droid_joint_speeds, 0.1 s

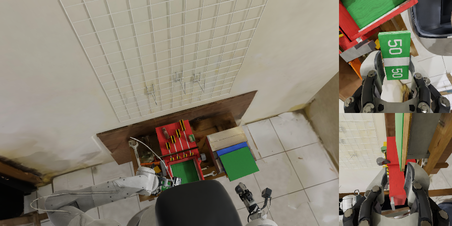R joints -125 -49 73 -68 40 -57 22, 250 -319 111, 91 40 -8, -8 -2 -100, 29. L joints 61 -45 -18 -125 57 -29 -70, 234 96 213, 7 -24 -97, -98 18 -11, 44. Camera 54 43 1481, 41 1 -91, 0 -100 -1

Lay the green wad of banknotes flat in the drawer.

[0.63, -0.83, 1.14, 1.12, 0.30, -0.02, 1.79, 0.78, -0.21, -0.47, -0.06, 0.19, -0.18, 0.24, -0.45, 1.00]
